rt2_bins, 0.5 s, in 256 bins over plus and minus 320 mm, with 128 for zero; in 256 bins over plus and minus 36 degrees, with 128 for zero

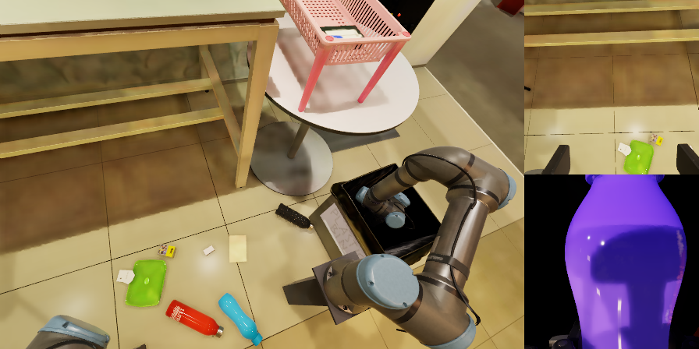R 177 -777 188, -8 45 -89, 25 -85 -46, 63. L 371 439 1053, 48 0 -88, -2 -100 -1, 88. Camera 86 -14 1394, 40 -29 -87, -34 -93 15

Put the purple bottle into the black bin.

0 125 136 88 136 136 115 155 128 128 128 128 128 128 0
